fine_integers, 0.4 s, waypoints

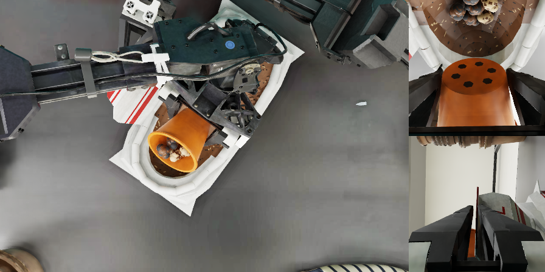R 126 126 129, -89 46 1, 1 4 -100, 1. L 29 20 125, -39 31 -87, -59 -80 -2, 57. Camera 3 0 868, 1 0 -100, 1 -100 0
12559,12611,12893,-13645,-8758,8237,112,2900,2027,12538,-27301,8901,7224,5680

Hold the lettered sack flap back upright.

12267,12514,12365,-13722,-8887,8282,0,2997,1898,12108,-27753,8940,6406,1627
